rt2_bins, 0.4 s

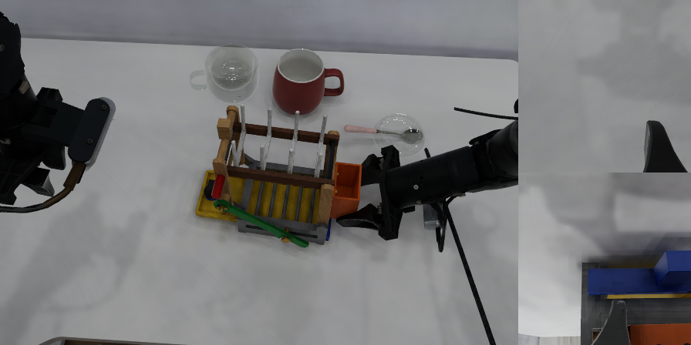R 373 -132 46, 8 73 -68, -99 11 1, 60. L 310 254 188, 0 5 -100, -100 9 0, 29. Camera 8 -16 694, 54 3 -84, 5 -100 0

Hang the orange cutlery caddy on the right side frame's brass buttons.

0 128 130 128 125 130 128 207 128 128 128 128 128 128 179
